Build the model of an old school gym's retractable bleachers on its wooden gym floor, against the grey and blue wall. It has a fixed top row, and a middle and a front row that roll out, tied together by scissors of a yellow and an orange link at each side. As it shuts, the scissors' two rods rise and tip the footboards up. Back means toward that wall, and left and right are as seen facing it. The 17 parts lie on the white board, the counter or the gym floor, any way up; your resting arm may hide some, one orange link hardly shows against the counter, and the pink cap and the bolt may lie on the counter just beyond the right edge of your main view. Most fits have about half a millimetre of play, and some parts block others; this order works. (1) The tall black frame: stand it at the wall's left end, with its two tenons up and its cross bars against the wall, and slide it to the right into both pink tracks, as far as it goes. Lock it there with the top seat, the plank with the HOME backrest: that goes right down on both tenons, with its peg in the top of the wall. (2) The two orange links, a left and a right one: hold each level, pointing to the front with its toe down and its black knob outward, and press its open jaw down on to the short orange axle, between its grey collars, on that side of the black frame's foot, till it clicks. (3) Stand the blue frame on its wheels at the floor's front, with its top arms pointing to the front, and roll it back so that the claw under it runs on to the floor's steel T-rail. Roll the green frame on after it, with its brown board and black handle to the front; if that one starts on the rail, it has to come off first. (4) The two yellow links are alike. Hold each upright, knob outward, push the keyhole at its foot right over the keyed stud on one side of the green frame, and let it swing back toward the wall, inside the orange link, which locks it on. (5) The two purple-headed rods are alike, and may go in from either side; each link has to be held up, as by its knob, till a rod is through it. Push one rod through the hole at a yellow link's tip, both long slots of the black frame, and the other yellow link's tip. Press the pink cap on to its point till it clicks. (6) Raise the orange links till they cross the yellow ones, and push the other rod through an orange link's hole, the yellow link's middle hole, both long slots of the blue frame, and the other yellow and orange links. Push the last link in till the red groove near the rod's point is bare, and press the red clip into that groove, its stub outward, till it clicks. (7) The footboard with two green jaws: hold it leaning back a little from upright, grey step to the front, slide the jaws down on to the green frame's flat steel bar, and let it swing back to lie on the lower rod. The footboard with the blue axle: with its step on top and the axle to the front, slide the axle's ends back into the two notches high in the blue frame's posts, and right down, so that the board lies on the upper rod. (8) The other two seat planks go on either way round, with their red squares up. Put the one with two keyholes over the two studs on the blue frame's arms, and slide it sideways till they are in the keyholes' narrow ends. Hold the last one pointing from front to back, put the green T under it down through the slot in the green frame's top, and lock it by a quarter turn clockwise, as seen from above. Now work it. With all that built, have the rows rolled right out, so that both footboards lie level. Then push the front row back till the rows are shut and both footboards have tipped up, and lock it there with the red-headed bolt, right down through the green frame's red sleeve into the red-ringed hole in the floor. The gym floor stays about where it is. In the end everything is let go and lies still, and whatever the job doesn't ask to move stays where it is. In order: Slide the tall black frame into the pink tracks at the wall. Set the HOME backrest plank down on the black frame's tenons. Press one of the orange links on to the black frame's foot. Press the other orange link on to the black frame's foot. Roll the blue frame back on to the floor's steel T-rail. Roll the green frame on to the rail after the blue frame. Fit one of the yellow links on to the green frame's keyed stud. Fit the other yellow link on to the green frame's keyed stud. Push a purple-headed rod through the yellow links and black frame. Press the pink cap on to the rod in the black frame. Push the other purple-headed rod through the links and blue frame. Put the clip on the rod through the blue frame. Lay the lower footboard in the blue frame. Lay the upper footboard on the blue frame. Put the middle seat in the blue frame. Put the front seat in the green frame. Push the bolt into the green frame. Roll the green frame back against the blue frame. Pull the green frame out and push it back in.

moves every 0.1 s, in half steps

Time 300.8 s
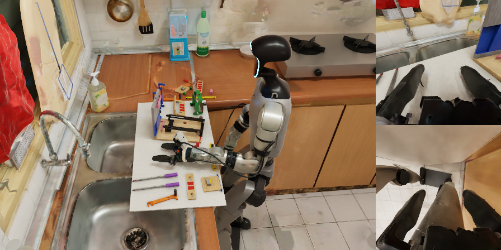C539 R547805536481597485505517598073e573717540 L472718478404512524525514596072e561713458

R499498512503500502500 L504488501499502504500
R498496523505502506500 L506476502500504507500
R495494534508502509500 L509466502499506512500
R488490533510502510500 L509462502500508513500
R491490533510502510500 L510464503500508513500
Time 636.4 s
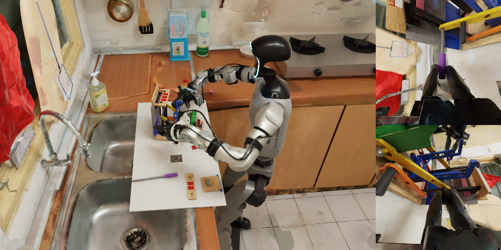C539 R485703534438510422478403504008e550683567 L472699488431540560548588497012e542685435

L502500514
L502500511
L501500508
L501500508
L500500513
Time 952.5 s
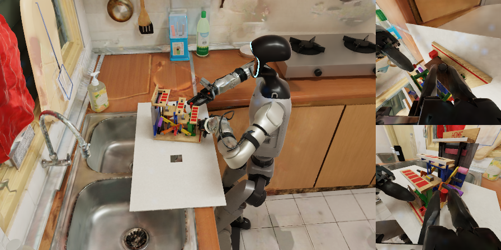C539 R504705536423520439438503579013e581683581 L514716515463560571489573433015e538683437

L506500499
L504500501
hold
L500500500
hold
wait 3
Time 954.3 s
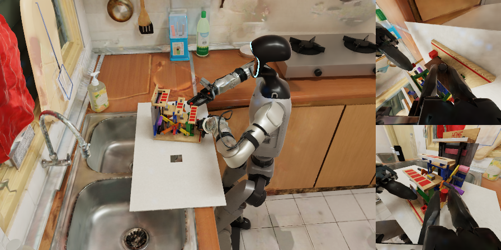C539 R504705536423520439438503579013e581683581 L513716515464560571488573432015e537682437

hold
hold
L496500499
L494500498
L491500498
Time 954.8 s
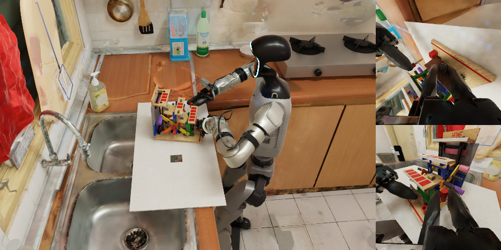C539 R504705536423520439438503579013e581683581 L513716515464560571488573433015e537682437

L488500499
L484498501
L483498500
L480498500
L480500500
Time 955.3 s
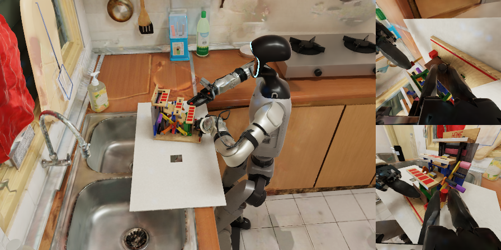C539 R504705536423520439438503579013e581683581 L510716515464560571488573433015e537681438

L483500500
L483498500
L483498500
L486498499
L484498501
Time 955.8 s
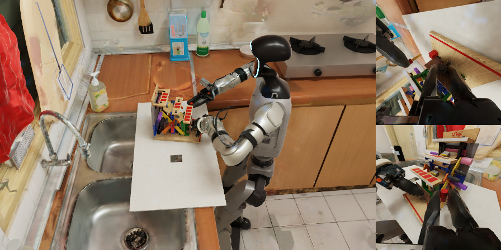C539 R504705536423520439438503579013e581683581 L508716515464560571488573433015e536681439

L482498501
L484498501
L486498499
L483498500
L484498501
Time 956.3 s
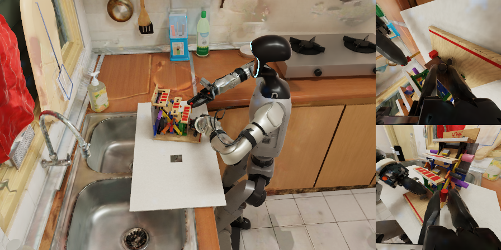C539 R504705536423520439438503579013e581683581 L505716516464560571488573433015e535681440

L483498500
L483498500
L486498499
L483498500
L482498501
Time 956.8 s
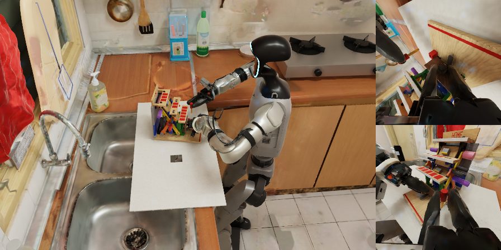C539 R504705536423520439438503579013e581683581 L503716516464560571488573433015e534680440

L484498501
L486498499
L483498500
L484498501
L486498499
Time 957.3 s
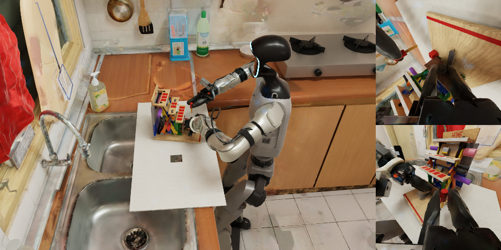C539 R504705536423520439438503579013e581683581 L500716516464560571488573433015e533680442

L488498499
L490498500
L493498500
L494498498
L496498499
L496498499
L496498499
L496498499
L497498498
hold
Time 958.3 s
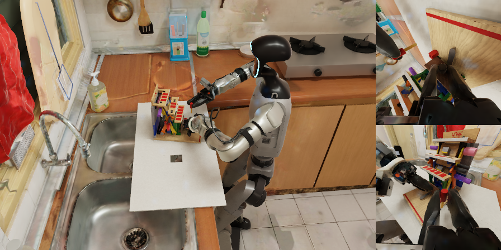C539 R504705536423520439438503579013e581683581 L499716516464560571488573432015e533680442

hold
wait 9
R498500499
R497500498
R495500496 L497500500
R497502498
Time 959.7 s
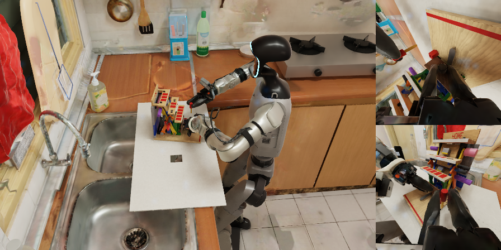C539 R504705536423520439438503578013e581684581 L499716516464560571488573432015e533680442

R497504498
R495504496502500501490
R495504496
R496504499 L497500500
R496504499
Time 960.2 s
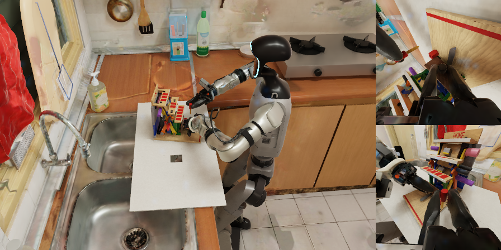C539 R503705535423519439438502578013e580685581 L499716516464560571488573433015e533680442

R494502498
R496502499
R496504499
R496504499 L499498502
R494504498
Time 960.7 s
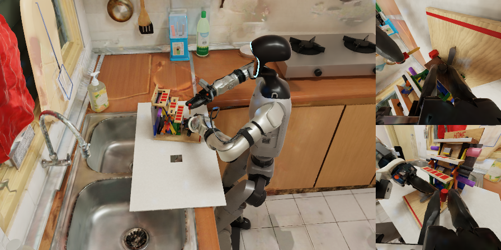C539 R503705534423519439438502578013e579685581 L499716516464560571488573432015e533680442

R494504498
R494504498
R496502499500500500490
R496502499
R495504496 L499500502
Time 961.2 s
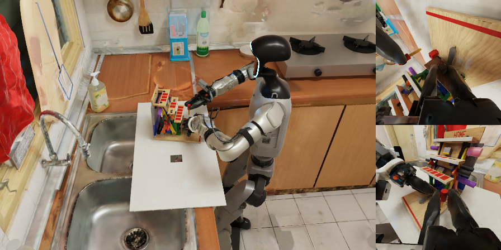C539 R502705534423519439438503578013e578686580 L499716516464560571488573432015e533680442

R495502496
R495504496
R496502499
R496502499
R496502499
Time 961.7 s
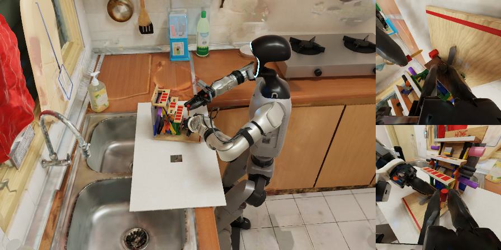C539 R501705533424519438438503578013e578687580 L498716516464560571488573432015e533680442

R494502498502498501490
R495504496
R495504496
R496504495 L499500502
R495502496
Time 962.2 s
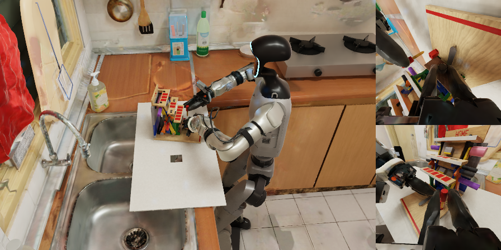C539 R500706532424519438437502578013e576688579 L498716517464560571489573432015e533680442

R495502496
R495502496
R495502496
R496502499
R496502499
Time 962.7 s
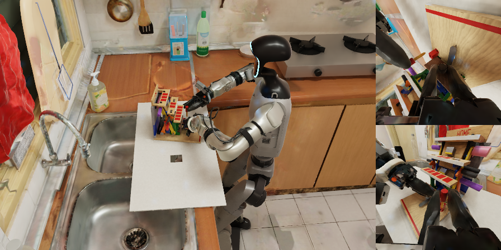C539 R499706531424519437437502577013e575688579 L498716517464560571489573432015e533680442

R494502498
R494502498
R494502498
R494502498
R494502498
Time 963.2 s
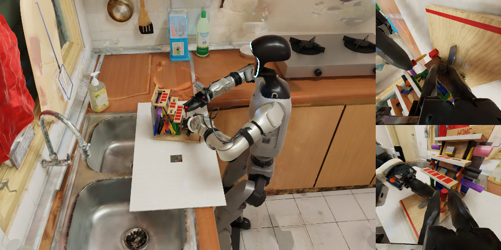C539 R498706530424519437437502577013e575689579 L498716517464560571489573432015e533680442

R494502498
R494502498
R494502495
R494502498
R494502498
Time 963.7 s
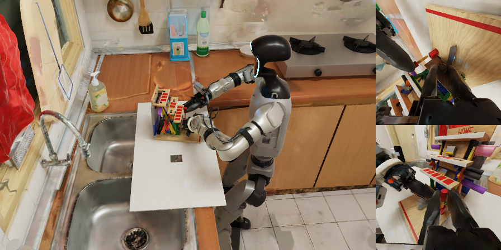C539 R498706529424519437437502577013e574689578 L498716517464560571489573432015e533680442

R494502498
R497500498
hold
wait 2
R497500500
R496502499 L502502501
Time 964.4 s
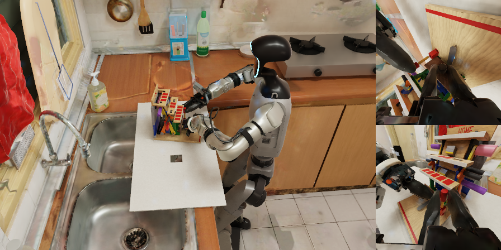C539 R497706529424519438437502578013e573690578 L498716517464560571489573432015e533680442

R496502499
hold
hold
hold
hold
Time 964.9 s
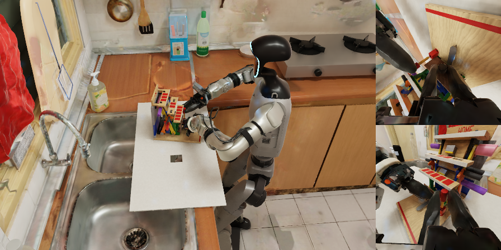C539 R497706529424519438437502578013e573690578 L498716517463560571489573432015e532680443

R500502500
R500504500
R500504500
R500504500
R500506500
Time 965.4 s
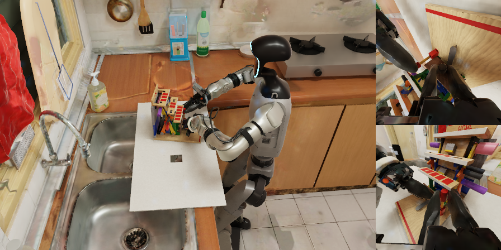C539 R496707529424519438437501578013e573690578 L498716517463560571489573432015e532680443

R500504500
R502506501
R503506500
R503506500
R501504498
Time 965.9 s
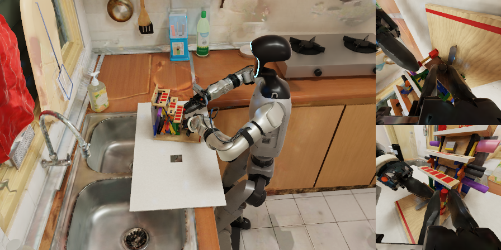C539 R496708529424519438437501578013e573691577 L498716517463560571489573432015e533680443

R502506501
R502506501
R502508501
R502508501
R502508501
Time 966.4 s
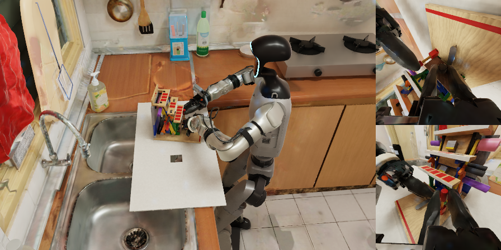C539 R496708529424518438437501577013e573691577 L498716517463560571489573432015e533680443

R502508501
R502510501
R502514501
R500500500500500500490
hold
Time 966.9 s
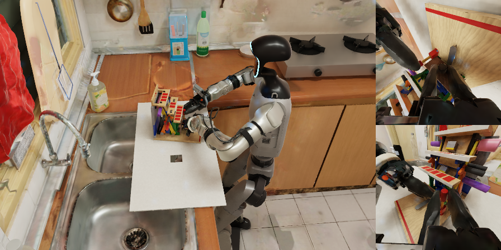C539 R496708529424517437436501577013e573691577 L498716517463560571489573432015e533680443

R502500501
R503500502
hold
hold
hold
hold
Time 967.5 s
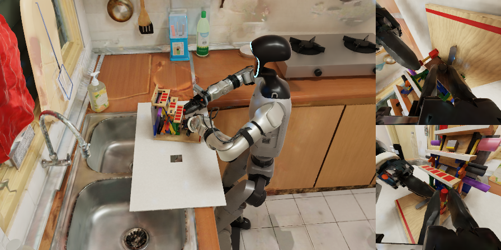C539 R496709529424518437436500577013e573691577 L498716517463560571489573432015e533680443

hold
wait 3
R501500498
R501502498 L501500498
R501504498
R501506498
